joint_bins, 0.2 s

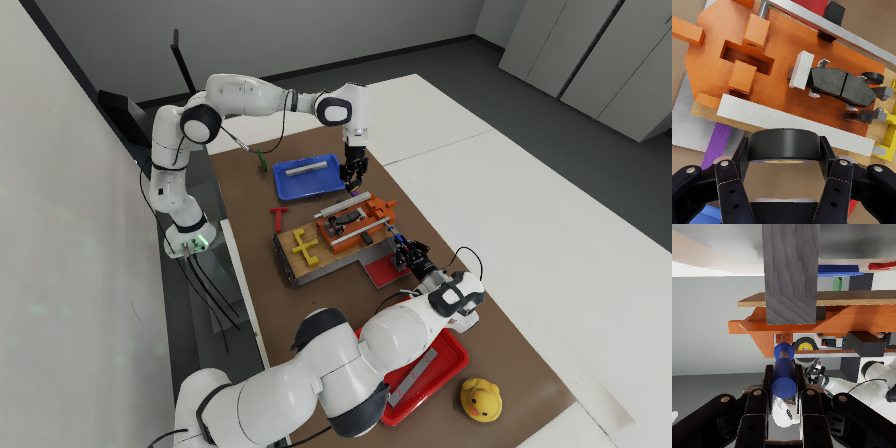R joints -10 49 15 -82 81 95 50, 689 -122 136, -5 100 1, -100 -5 1, 21. L joints -11 26 -14 -76 -16 100 50, 625 122 214, -16 -33 -93, -90 -34 28, 62. Camera 245 -528 951, 26 55 -79, 90 -43 0

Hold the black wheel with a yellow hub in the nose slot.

128 128 128 128 128 128 128 0 123 134 125 135 133 138 140 64
